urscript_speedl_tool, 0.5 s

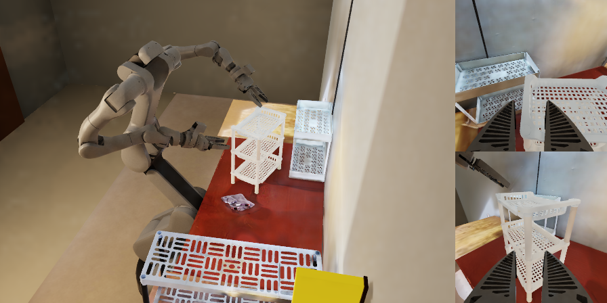R -16 1122 1710, 83 39 40, 43 0 -90, 54. L 190 1000 1934, 67 60 -44, -54 -1 -84, 59. Camera 1398, 0 56 83, 100 0 0

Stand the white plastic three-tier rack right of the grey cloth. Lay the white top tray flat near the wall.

speedl(in_tool([0.001, -0.010, 0.007, 0.02, -0.01, -0.01]), a=5) # right
rq_move(139) # right
speedl(in_tool([0.001, -0.007, 0.001, -0.01, 0.00, 0.02]), a=5) # left
rq_move(128) # left
